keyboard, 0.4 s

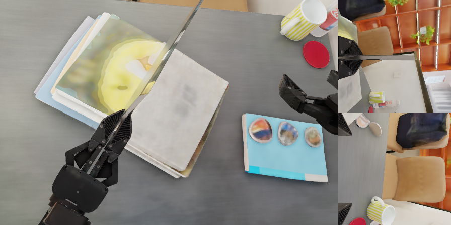R 412 526 256, -15 59 79, 98 0 18, 108. L 50 526 136, 48 2 88, 87 11 -48, 6. Camera 733, 23 94 27, 97 -24 0

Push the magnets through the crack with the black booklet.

L> a17 f12 w5 i7 j14 x6
